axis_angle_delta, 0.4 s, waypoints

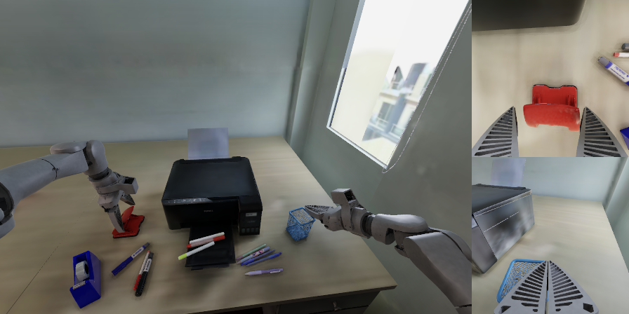R 594 -264 113, 77 37 -53, 44 -90 1, 0. L 602 475 61, 13 -2 -99, -99 -10 -13, 119. Base. Camera 45 28 676, 86 -1 -51, -1 -100 0

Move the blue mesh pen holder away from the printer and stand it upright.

right position: -0.3 0.0 -0.7; rotation: -0.36 0.91 -0.18 0.9
left position: 0.0 0.0 0.0; rotation: 0.04 0.69 0.72 0.4; gripper: 11.9
base: 0.0 0.0 -1.0
